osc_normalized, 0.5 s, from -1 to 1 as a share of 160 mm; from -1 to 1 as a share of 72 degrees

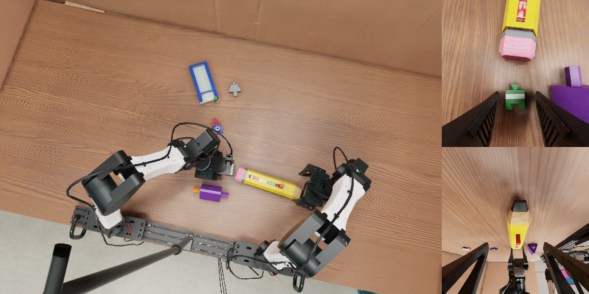R 238 -310 87, 4 47 -88, -100 10 0, 85. L 251 -46 18, 0 -50 -87, -100 -2 0, 54. Camera 55 -100 1172, 23 5 -97, 21 -98 0

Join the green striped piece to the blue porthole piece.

[0.000, 0.000, 0.000, 0.000, 0.000, 0.000, -0.74, -0.001, 0.005, -0.001, 0.001, -0.002, 0.004, -0.09]
